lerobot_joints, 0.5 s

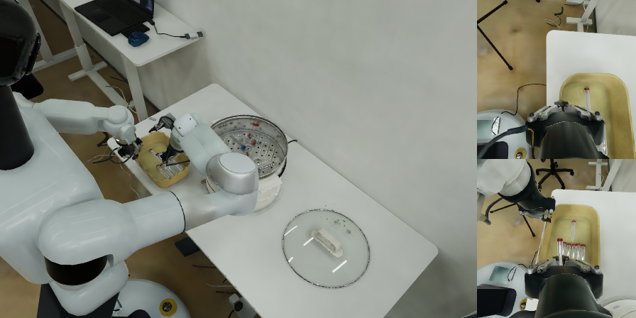R joints 13 82 -74 77 54 -37 -30, 390 218 103, -13 51 -85, 99 12 -8, 10. L joints 54 -32 6 -115 -127 -43 -83, 336 350 47, 15 25 -96, 99 -2 15, 4. Camera 6 -626 1153, 43 49 -76, 75 -67 0
{"right_j1.pos": 13.3, "right_j2.pos": 82.4, "right_j3.pos": -73.8, "right_j4.pos": 77.0, "right_j5.pos": 54.1, "right_j6.pos": -37.0, "right_j7.pos": -30.3, "right_grip.pos": 11, "left_j1.pos": 53.9, "left_j2.pos": -31.8, "left_j3.pos": 6.1, "left_j4.pos": -114.6, "left_j5.pos": -127.3, "left_j6.pos": -42.8, "left_j7.pos": -83.0, "left_grip.pos": 4}

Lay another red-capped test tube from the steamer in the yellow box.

{"right_j1.pos": 5.3, "right_j2.pos": 89.7, "right_j3.pos": -76.6, "right_j4.pos": 65.0, "right_j5.pos": 57.1, "right_j6.pos": -35.3, "right_j7.pos": -26.5, "right_grip.pos": 0, "left_j1.pos": 53.9, "left_j2.pos": -31.8, "left_j3.pos": 6.1, "left_j4.pos": -114.6, "left_j5.pos": -127.3, "left_j6.pos": -42.8, "left_j7.pos": -83.0, "left_grip.pos": 0}
